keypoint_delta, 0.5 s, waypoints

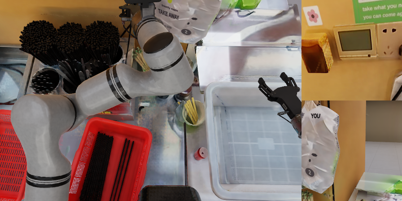R 374 637 303, -22 29 93, 97 -1 24, 66. L -44 481 443, -22 54 81, 97 18 14, 6. Camera 975, 0 94 35, 100 0 0

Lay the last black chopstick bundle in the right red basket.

L451476461554559443565566455
